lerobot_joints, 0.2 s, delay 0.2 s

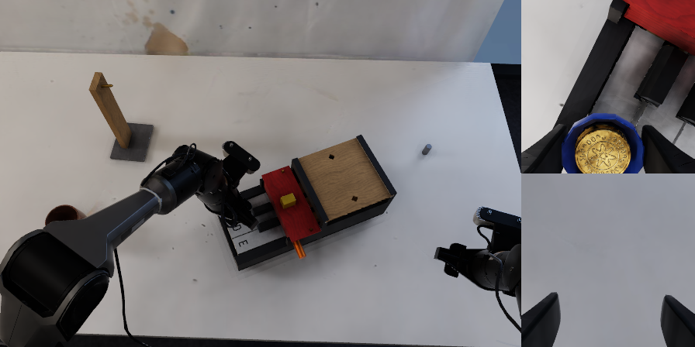R joints -24 66 -33 1 45 -3, 206 -363 119, 28 -10 -96, -31 -95 1, 70. L joints -34 105 -70 -7 47 13, 323 78 88, 12 -16 -98, -65 -76 4, 51. Camera -7 6 875, 46 2 -89, 3 -100 0
{"right_j1.pos": -24.3, "right_j2.pos": 66.4, "right_j3.pos": -32.8, "right_j4.pos": 1.3, "right_j5.pos": 44.8, "right_j6.pos": -2.6, "right_grip.pos": 70, "left_j1.pos": -33.9, "left_j2.pos": 105.3, "left_j3.pos": -70.3, "left_j4.pos": -7.5, "left_j5.pos": 47.2, "left_j6.pos": 12.6, "left_grip.pos": 52}

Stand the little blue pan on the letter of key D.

{"right_j1.pos": -24.3, "right_j2.pos": 66.4, "right_j3.pos": -32.8, "right_j4.pos": 1.3, "right_j5.pos": 44.8, "right_j6.pos": -2.6, "right_grip.pos": 70, "left_j1.pos": -33.7, "left_j2.pos": 104.9, "left_j3.pos": -70.4, "left_j4.pos": -7.4, "left_j5.pos": 47.2, "left_j6.pos": 13.1, "left_grip.pos": 44}
